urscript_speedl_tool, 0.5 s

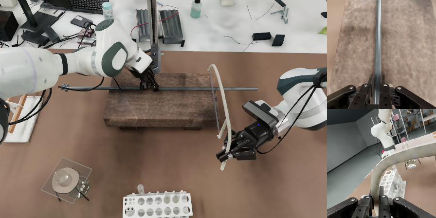R 200 700 289, -85 22 -48, -38 38 85, 11. L -16 783 630, 46 89 0, 1 0 -100, 14. Camera 932, 2 83 55, 100 -2 0

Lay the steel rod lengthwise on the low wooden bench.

speedl(in_tool([0.120, 0.100, 0.110, -0.04, -0.04, -0.05]), a=5) # right
rq_move(255) # right
speedl(in_tool([0.002, 0.002, -0.009, 0.00, 0.00, -0.01]), a=5) # left
rq_move(145) # left
